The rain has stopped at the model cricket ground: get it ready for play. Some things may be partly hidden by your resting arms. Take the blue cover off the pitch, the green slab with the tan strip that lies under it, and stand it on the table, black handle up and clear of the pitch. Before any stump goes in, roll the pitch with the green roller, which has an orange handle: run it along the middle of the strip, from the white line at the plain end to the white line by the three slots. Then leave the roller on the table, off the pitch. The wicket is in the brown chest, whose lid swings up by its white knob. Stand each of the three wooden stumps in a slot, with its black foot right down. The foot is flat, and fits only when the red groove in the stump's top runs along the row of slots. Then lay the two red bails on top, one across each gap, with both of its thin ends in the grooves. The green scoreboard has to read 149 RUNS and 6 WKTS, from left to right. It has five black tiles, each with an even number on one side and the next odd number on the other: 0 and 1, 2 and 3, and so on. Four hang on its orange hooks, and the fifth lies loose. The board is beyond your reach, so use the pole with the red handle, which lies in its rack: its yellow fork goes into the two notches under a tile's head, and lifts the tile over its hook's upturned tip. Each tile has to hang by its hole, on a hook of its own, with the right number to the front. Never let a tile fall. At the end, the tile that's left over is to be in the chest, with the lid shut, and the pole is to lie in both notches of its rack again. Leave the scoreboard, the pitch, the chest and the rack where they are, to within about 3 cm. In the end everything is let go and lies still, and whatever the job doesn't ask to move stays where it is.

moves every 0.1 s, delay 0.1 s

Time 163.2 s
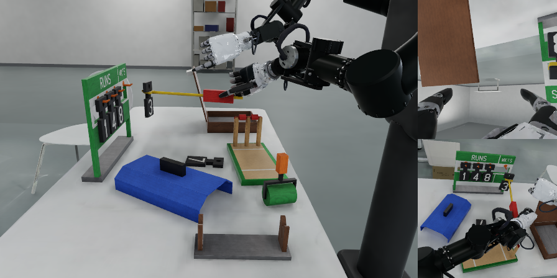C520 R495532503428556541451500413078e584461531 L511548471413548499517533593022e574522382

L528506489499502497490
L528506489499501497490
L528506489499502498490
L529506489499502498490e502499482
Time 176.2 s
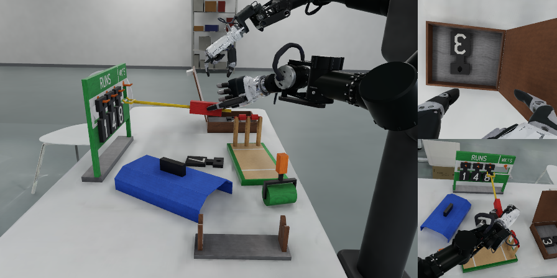C520 R509540534497599483401495485063e596467546 L500554458411545491503527596022e577526378

R478479495503498501513
R474476492503497502507
R483484494502498502500
R484492494502499502500
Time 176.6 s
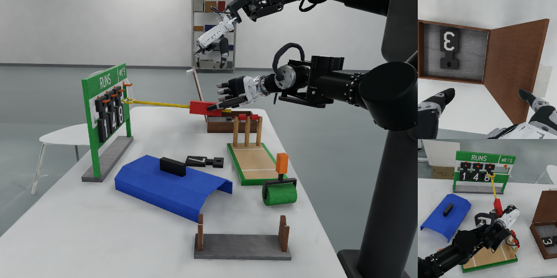C520 R501533532495599487402493482073e591467542 L500554458411545491503527596022e577526378

R483496496502499501500
R484498494502498501500
R487500496
R490500496501499500500
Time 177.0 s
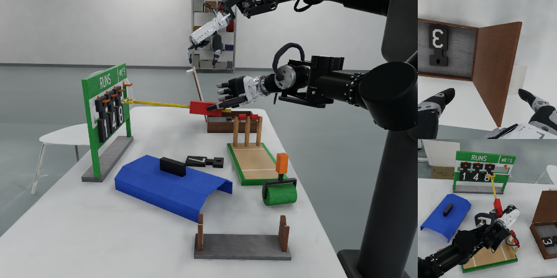C520 R494531531493599490402492481073e587468537 L500554458411545491503527596021e577526378

R492500497
R493500497501499500500
R494501498
R495501498
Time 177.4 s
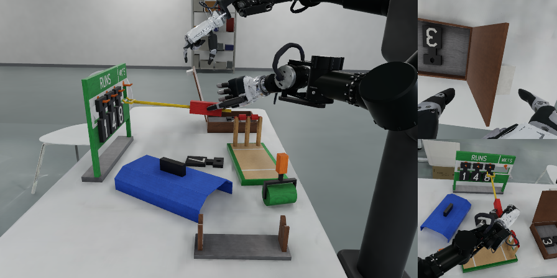C520 R491530530493599491402491480073e584469534 L500554458411545491503527596021e577526378

R496501499501500500500
R495501498
R497501499
hold
